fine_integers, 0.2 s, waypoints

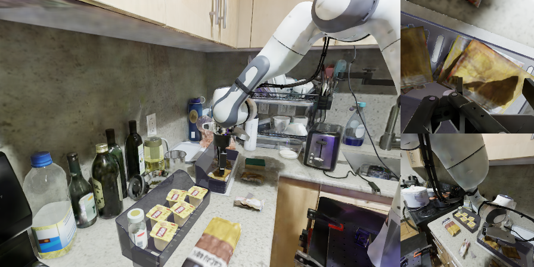R 570 -155 60, -2 4 -100, -56 83 4, 74. Camera 200 578 487, 52 -80 -31, -84 -55 1
56986,-15497,6006,9108,-29983,-678,7368

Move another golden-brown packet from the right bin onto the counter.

57131,-15708,5851,9141,-30138,-228,7360
